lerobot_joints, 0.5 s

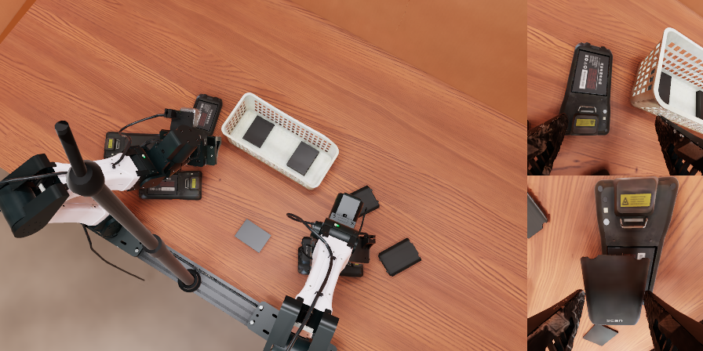R joints 8 78 39 -49 -4 69, 202 -211 58, 5 6 -100, -88 -48 -7, 59. L joints -25 68 20 1 -17 -42, 282 172 72, 71 -1 -71, 28 -91 29, 94. Camera -54 -205 1394, 24 15 -96, 52 -85 0
{"right_j1.pos": 8.3, "right_j2.pos": 77.6, "right_j3.pos": 39.4, "right_j4.pos": -49.0, "right_j5.pos": -3.6, "right_j6.pos": 68.9, "right_grip.pos": 61, "left_j1.pos": -25.4, "left_j2.pos": 68.5, "left_j3.pos": 19.9, "left_j4.pos": 0.7, "left_j5.pos": -17.4, "left_j6.pos": -41.9, "left_grip.pos": 98}

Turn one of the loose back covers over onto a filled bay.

{"right_j1.pos": 8.6, "right_j2.pos": 80.4, "right_j3.pos": 36.8, "right_j4.pos": -47.2, "right_j5.pos": -0.6, "right_j6.pos": 68.3, "right_grip.pos": 55, "left_j1.pos": -28.8, "left_j2.pos": 75.3, "left_j3.pos": 21.0, "left_j4.pos": 1.2, "left_j5.pos": -29.5, "left_j6.pos": -34.8, "left_grip.pos": 98}
